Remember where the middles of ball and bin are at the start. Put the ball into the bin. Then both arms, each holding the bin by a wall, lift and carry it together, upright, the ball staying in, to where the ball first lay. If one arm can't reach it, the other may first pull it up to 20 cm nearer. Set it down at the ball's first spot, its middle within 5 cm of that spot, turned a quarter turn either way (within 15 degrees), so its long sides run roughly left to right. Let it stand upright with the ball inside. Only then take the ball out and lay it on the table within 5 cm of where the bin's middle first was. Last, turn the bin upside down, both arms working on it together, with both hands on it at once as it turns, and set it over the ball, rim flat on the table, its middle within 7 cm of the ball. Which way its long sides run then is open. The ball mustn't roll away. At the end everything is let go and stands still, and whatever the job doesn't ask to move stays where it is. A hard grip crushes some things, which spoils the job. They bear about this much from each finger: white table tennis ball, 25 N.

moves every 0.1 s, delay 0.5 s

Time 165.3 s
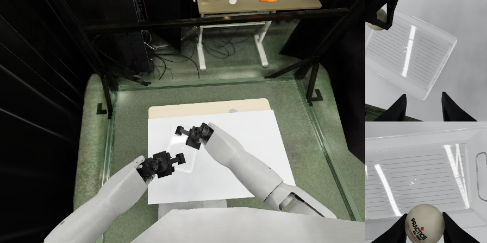C567 R504735319467594512530499595039e583649230 L484718288536590525528516405039e404633191 E500566

R494501505
R494502505
R492500505
R492500506
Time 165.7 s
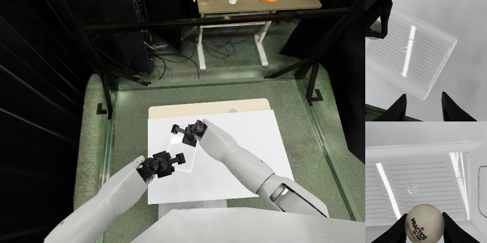C567 R500736323468594509526500596039e578648236 L484718288536590525528516405039e404633191 E500566

R493499507500499500500e488500504
R495500505e490500502
R493500501
R497500499
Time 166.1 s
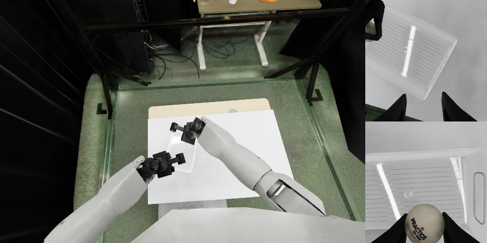C567 R498737325468594509526500597039e576647238 L484718288536590525528516405039e404633191 E500566

hold
hold
hold
R498515498
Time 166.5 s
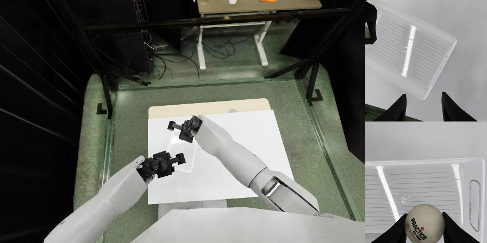C567 R496736327468594508524500597039e572647240 L484718288536590525528516405039e404633191 E500566

R497529496
R498537495
R495531495
R496525497
R497518500
R497513503
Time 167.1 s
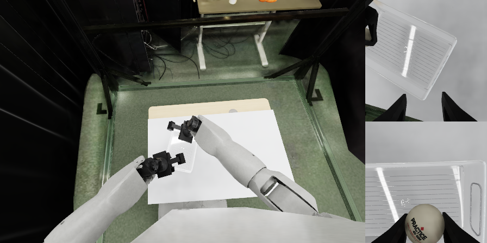C567 R496740327468594509524499597039e571647240 L484718288536590525528516405039e404633191 E500566

R497507503
R497505502
R498507501
R499509500
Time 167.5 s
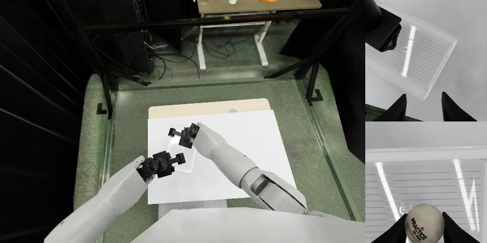C567 R496753324469595507524501597039e564647241 L484718288536590525528516405039e404633191 E500566

R499507501
R498506502
R498506502
R498505501
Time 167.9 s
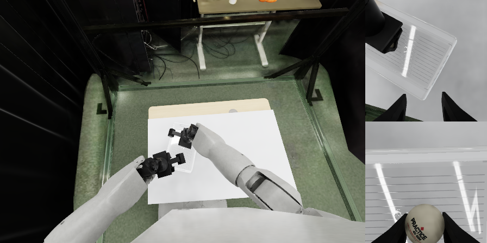C567 R495756324468594508524500597039e561646243 L484718288536590525528516405039e404633191 E500566

R498502501500500500516
R499501500500500500516
R500501500500500500511
hold
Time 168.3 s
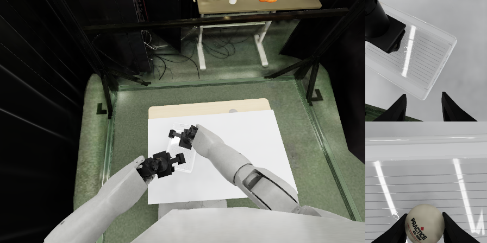C567 R495760324468595508524500597039e559645245 L484718288536590525528516405039e404633191 E500566

hold
hold
hold
hold
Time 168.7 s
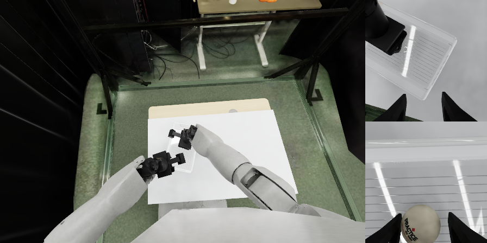C567 R495760325468594508524500597053e558645246 L484718288536590525528516405039e404633191 E500566

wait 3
R500485500 L500506499499504501500
R500470500 L501512499498507502500
R499460503501499502500 L501516499497510503500
R508465503501500502500 L499513507498511503500
R511469501501500502500 L498511509498511503500
R514475508501499503486 L497514509497513504500
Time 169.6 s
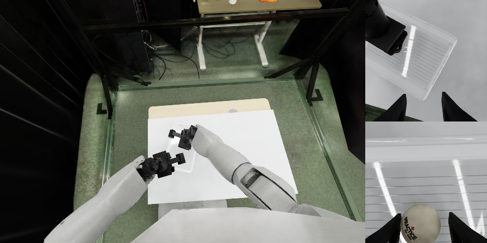C567 R495760325468594508524500597053e559645245 L485718288536590525527515405039e404633192 E500566

R517478518502498505486 L499517507496516505500
R515486518501499504493 L500513506497511503500
R519493525502500503500 L499508510499508502500
R516498526501499503500 L500508507498508502500
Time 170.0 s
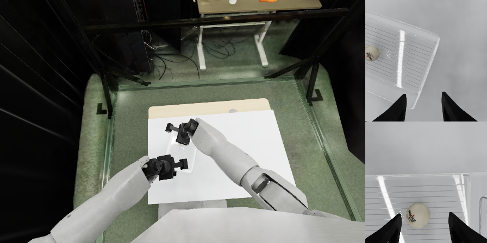C567 R492744327464593509523499597053e566647242 L487725284537592514513510401039e404634198 E500566

R516501523501499502500 L501509503497508503500
R512499520501499502500 L501506506499506502500
R509500515 L501504506500505501500
R508500512 L500504504499504501500
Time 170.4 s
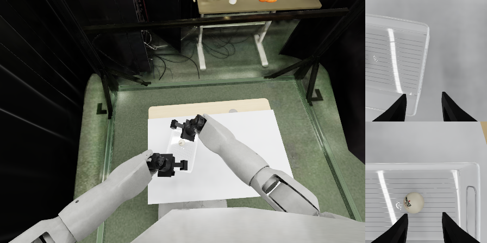C567 R497738331459591509521500598039e573647242 L486731284533594502495504400039e404635207 E500566

R508501510 L500504503
R505500509500500501500 L501502504
R504499508 L501501503500501500500
R504500507 L500502502
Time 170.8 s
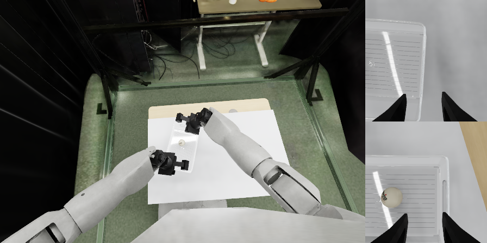C567 R502738339455589510520499598039e573645247 L487734285531595497485501401039e406636212 E500566

R504500507 L500503503500502500500
R503500507 L500502503
R502499504 L500501503
R501499502 L500499502
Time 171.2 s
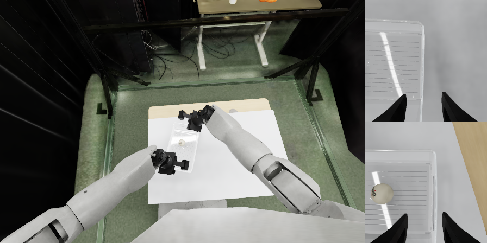C567 R504738343455589510520499598039e573644250 L487735285530595494482500402039e407636213 E500566

L500499502
L500499503
L499500502
L500499502
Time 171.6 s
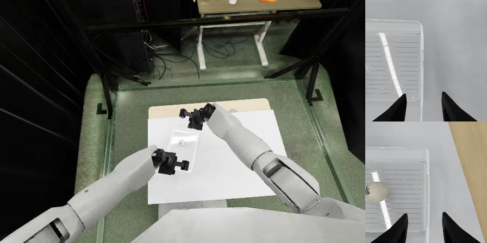C567 R506738346455589510520499598039e573643252 L487736285530595494481500402039e407636214 E500566

hold
hold
hold
R500508501 L500509502
R499517503 L500518503
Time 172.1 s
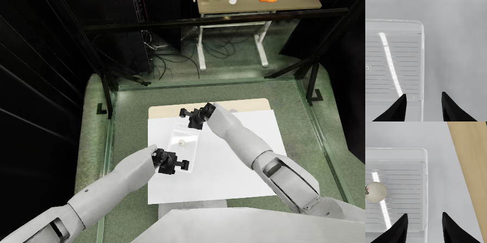C567 R506738346455589510520499598039e572643252 L487736285530595494480500402039e407636214 E500566

R499520502 L500522502
R497516502 L502519500
R498512502500500501500 L501515500500501500500
R498509502 L501512501
R499508502 L501509502
R499507501 L501507503
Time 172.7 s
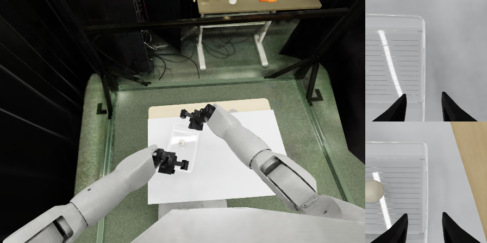C567 R506743346455589509520500598039e570642254 L486740286530595493480500402039e409637215 E500566

R499507501 L501507501
R499507502 L501508501
R499507502 L501508500
R499503502 L501505500
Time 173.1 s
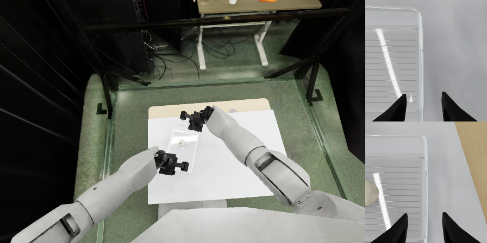C567 R506748346454588509520500598039e566641257 L486746286530595493479499402039e412639216 E500566

R498500501501501500461 L501502501500500500461
R499500500501501500461 L501501501501500500461
R499500501500500500475 L501500501501500500475
L500500500500500500495
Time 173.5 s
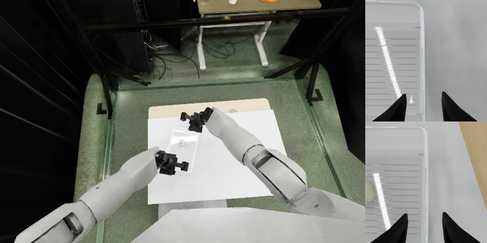C567 R506751346454588509520500598039e564640258 L486749286530595493479499402039e413640217 E500566

L499501498
R501502499
hold
hold
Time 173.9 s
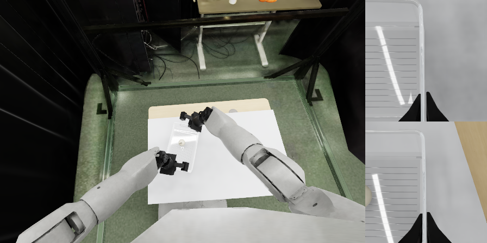C567 R505750347453588510520500598004e563639259 L486750286530595494479500402004e414640217 E500566

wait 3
R502501500
R503492499501501499498 L501491499
R505483498501502499498 L501482498500502500498
R511474491501506501498 L500476496500507500498
R525473484500511501498 L502473496501511499498
R532483478500514502498 L503483491500514499498
R532495475500514501498 L503493491500514499498
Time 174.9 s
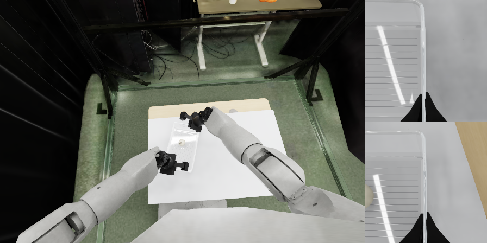C567 R505750347454588509521500598003e564640258 L486750287530595494479500402003e414640217 E500566

R529502473500513501498 L504497495501513499498
R528500474500513500498 L503498497501513500498
R528498476501514500498 L504498499501514500498
R526497477501513501498 L505497500501513499498
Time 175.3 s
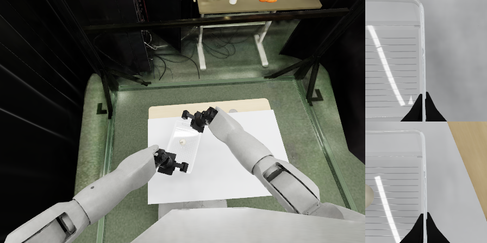C567 R510741343456588515530500595003e574645247 L485742285528596490469499405003e409637217 E500566

R525499474500513501498 L505498499501513499498
R526500471500513501498 L506499499501513499498
R526500472500514500498 L507499499500514499498
R525500471500514500498 L508499500500513499498
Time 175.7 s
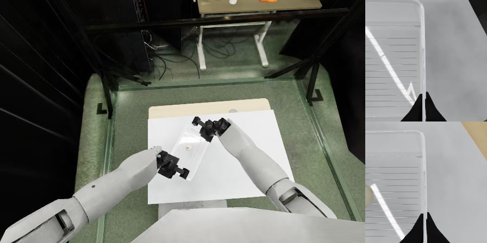C567 R522742333459589522548501588003e583649229 L487741280526595484452498412003e408636220 E500566

R524499471500514501498 L509498502501513499498
R523499472501513501498 L509498502501513500498
R522499471500513500498 L509499502500514500498
R522499470500514500498 L510499503501514499498
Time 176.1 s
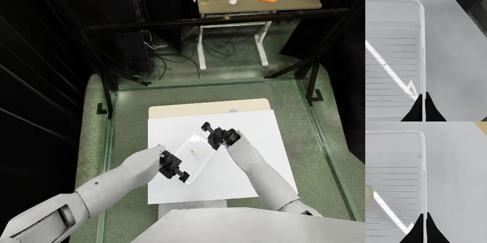C567 R533741323464588529564501577003e586650214 L488741279522595480436499423003e408636224 E500566

R522499471501514500498 L511498503501513499498
R520500469500514500498 L510498502501513500498
R519500468500514500498 L512499503500514499498
R519499470501514500498 L513499504500514499498
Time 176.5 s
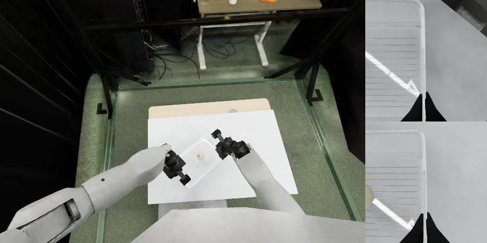C567 R544742313469588535577501563003e586649198 L491741278518595476423499437003e410636228 E500566

R519499469501514500498 L515498504501514499498
R517498469501514500498 L516498504501514499498
R515498470500513501498 L515498504500513499498
R516499469500514500498 L517498504500513499498
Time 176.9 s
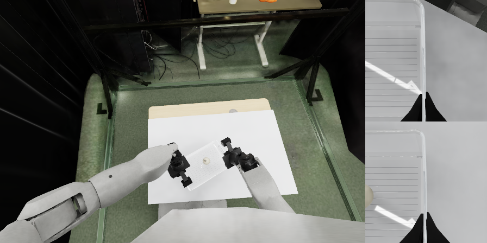C567 R553742302477589540588501548003e583647183 L495741277513595472412499452003e413637233 E500566

R515499469501514500498 L518498505501514499498
R514498471501514500498 L517498505501513499498
R513500470501514501498 L518500503500514499498
R513503469501514501498e486488479 L520503502500514499498
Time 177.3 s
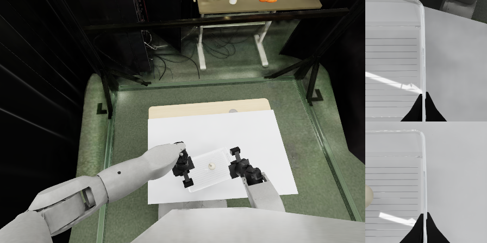C567 R561741290486589544596501530003e576643170 L499741277508595470404499470003e418637237 E500566

R512504472500513500498e493489481 L521502504500513499498
R508506479500510500498 L518506503500510499498
R506508486501507500498 L516509504501506498498
R505509490501506500498 L513509505501506499498
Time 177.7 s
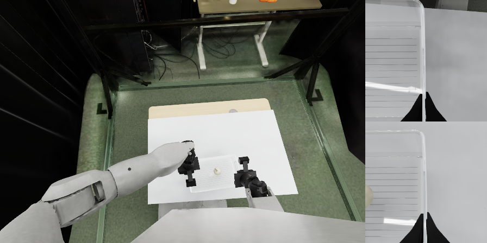C567 R568741279494588546599500511003e568639160 L505741278502595469401499489003e424638242 E500566

R501509491501505501498e506499497 L510507503500505499498
R501507493501504501498e512499497 L509506502500503499498e509497512
R505503497 L507503502e504496512
R502502502 L507502504500501498498
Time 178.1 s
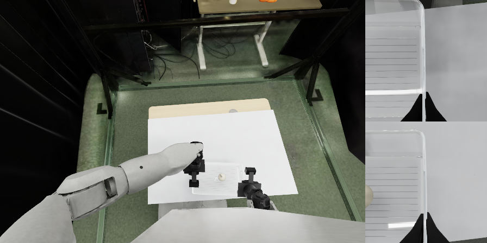C567 R574744268503588547600500494003e564635154 L511744278497595469400499506003e431639246 E500566

R500504502 L505504505
R499505502501501501498e510502502 L506505504
R499506501e512502502 L507505502
R504505500 L506505502501500499498
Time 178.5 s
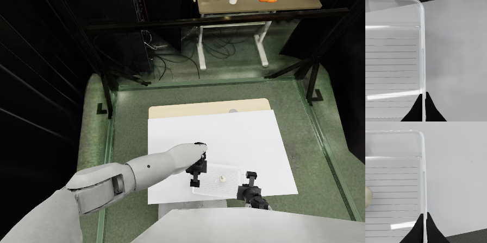C567 R574748265506589546599500488003e564634153 L512747277494595469401498511003e435639248 E500566

R501503501500500500531 L506503502501500498531e503497508
R500501501500501500531 L505500502500500499531e501497508
R499500502500501501524 L505499503500500499524
R499500502500500501505 L504498505501499499506
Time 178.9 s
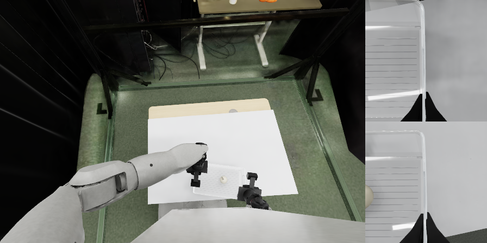C567 R575749264506588546599500487003e566634153 L513749278494595469401498513003e436639250 E500566

R498500502 L504499504
R498499502 L503499503
L503499502
hold
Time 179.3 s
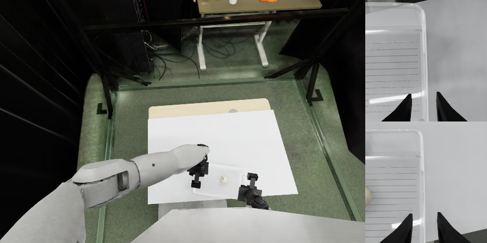C567 R576750264507588547599500486032e568635154 L514750277494595469401498515032e437638252 E500566

hold
hold
hold
R500486500 L500487500
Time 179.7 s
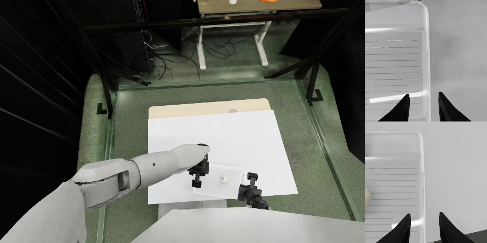C567 R576750264507588547599500486032e568635154 L515750278494595469401499514032e437638252 E500566

R500472500 L500473501
R491458506501495500526 L492460502499497499500
R481457503498490500526 L481455506499494499500
R474473506498489500515e520496494 L467471508500494500500
R470489513499490500500e516504505 L459490508500495501500
R469500514498490499500 L458500506499494502500
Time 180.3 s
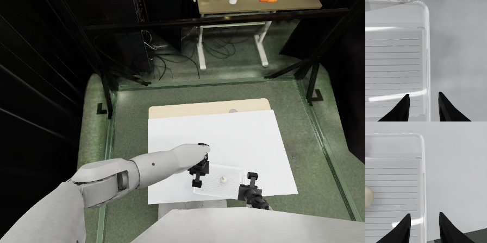C567 R575747266506588547599500487032e568634153 L515747278494595470401499514032e435638252 E500566

R481499514500494499500 L472501502499496501500
R485503511500494500500 L475501502499497501500e481491500
R485507507499493500500 L478498503499497500500e482490501
R486509506498494499500 L477498504499496500500
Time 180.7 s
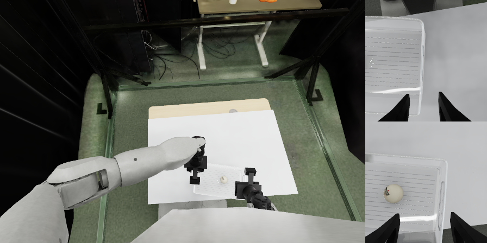C567 R567734267500589545600501498057e571631148 L510732280499595469400502507032e424634252 E500566

R489507505499495499500 L475500505500497501500
R490506505500496500500 L480500502500497500500
R495503504 L489500501
R500506502 L491500500
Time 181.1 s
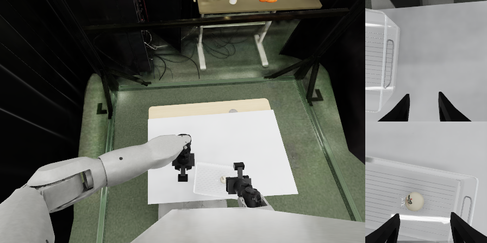C567 R557734272496589545600501508057e574634153 L497733282499595468400500501032e415630250 E500566

R500508500 L492500499
R500509500500499499500 L493500499
R500507501 L491501500
R499507502 L490501500499499501500
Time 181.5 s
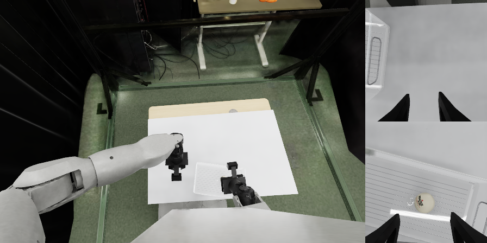C567 R552737273493590542599501514057e575636156 L489733283500595467400500497032e410628250 E500566

R500507501 L491500500
R500506501 L494500500
R499503501 L496500500e496496504
L498500500e497496504
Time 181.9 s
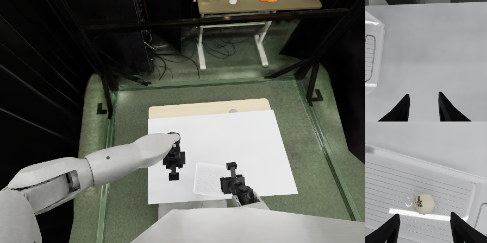C567 R552740273493591542599500515057e575637157 L487733283501595467400500496032e408627249 E500566

Re505500501 L499499502
Re505500501
L499501498
L499501498
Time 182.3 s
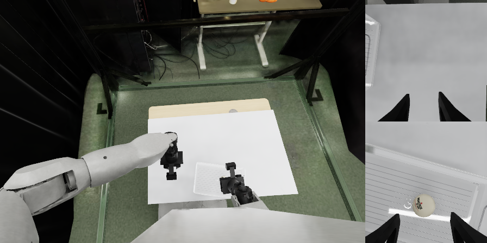C567 R553742273494591542599500515057e575637158 L485732283501594467400499495032e407626249 E500566

hold
hold
hold
R502511501
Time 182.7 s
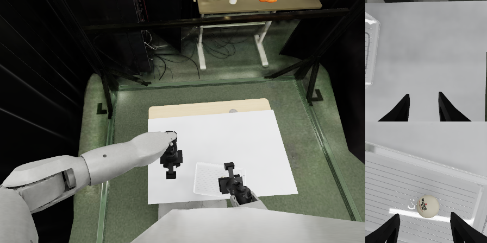C567 R551742273493591542599501516057e576638159 L484732284501594467400499495032e406625250 E500566

R503522502
R503527502
R502523503
R500518502
R499515501
R499512501
R499507501
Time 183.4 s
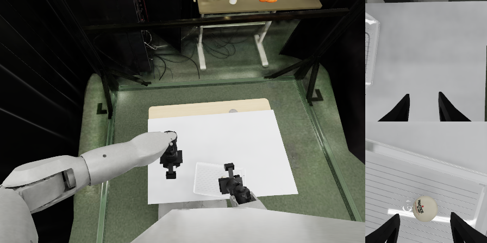C567 R552748273494591542599500516057e576639161 L484732284501594467400499495032e406625250 E500566

R499505501
R498506500
R498508500
R498508500
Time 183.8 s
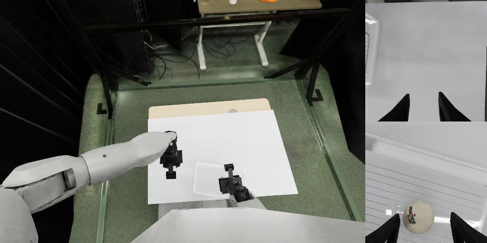C567 R554755273494591542599499515057e576641165 L484732284501594467400499495032e406625250 E500566

R498507501
R497505501
R497502501500499501495
R497500501500499501495
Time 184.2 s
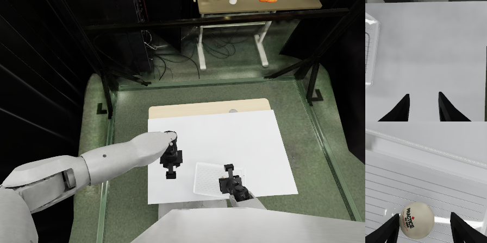C567 R555757274494591542599499515057e576642166 L484732284501594467400499495032e406625250 E500566

R498500500500500500495
R498500501500500500495
R498500500500500500495
R499500500500500500495
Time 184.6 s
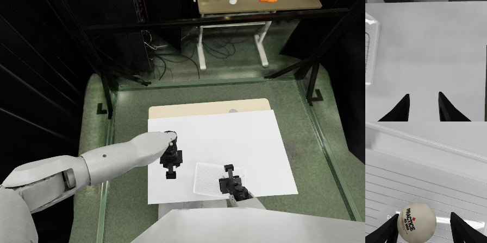C567 R555760274494591542599499515057e575642168 L484732284501594467400499495032e406625250 E500566

R499500500500500500495
R499500500500500500495
R499500500500500500495
R499500500500500500495
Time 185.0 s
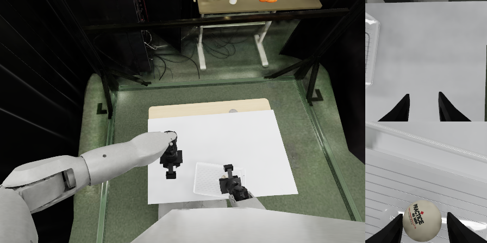C567 R554760274494591542599500516048e575642168 L484732284501594467400499495032e406625250 E500566

R499500500500500500495
hold
hold
hold
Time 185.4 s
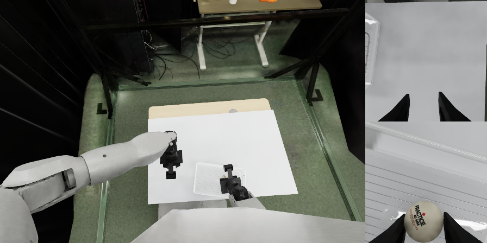C567 R554760274494591542599500516041e575642168 L484732284501594467400499495032e406625250 E500566

R501500500500500500507
hold
hold
hold
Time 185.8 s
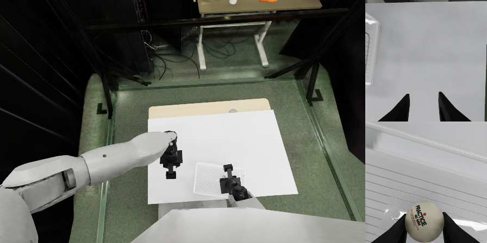C567 R554760274493591542599500516039e575642167 L484732284501594467400499495032e406625250 E500566

R500487499 L499500500
R500473500 L498500500
R498463503 L494500501
R498464499 L492500502
R498464498499499500500 L490500502500499500500
R491467506500493500500 L485499504500498500500
R485470513501488501500 L480499505500496499500
R486478513501488500500 L481499504500497500500
R485486520502489499500 L481499504500497500500
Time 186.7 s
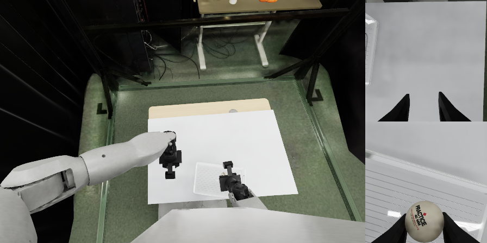C567 R551749276492590543599501516039e576640164 L483732284501594467400499495032e405625250 E500566

R478492525502487500500 L484498505499497500500
R474494526502487501500 L486498504499497499500e491492502
R478497528502488500500 L485499505500497500500
R477500527501488499500 L482498507501497501500
